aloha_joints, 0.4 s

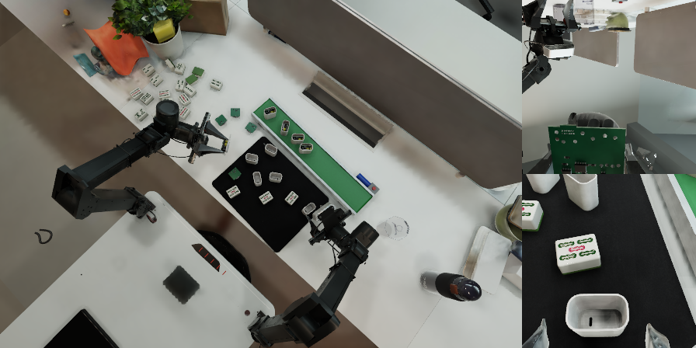R joints -3 116 81 -43 -53 -76, 415 -191 75, 17 79 -59, 98 -20 1, 59. L joints 5 77 47 8 66 -159, 349 174 234, 44 -88 -18, 90 44 0, 38. Camera 208 -118 1071, 18 16 -97, 68 -74 0
[0.081, 1.337, 0.822, 0.148, 1.151, -2.778, 0.44, -0.060, 2.025, 1.414, -0.745, -0.933, -1.332, 0.68]

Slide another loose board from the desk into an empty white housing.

[0.081, 1.337, 0.822, 0.148, 1.151, -2.778, 0.29, -0.058, 2.035, 1.416, -0.755, -0.947, -1.333, 0.68]
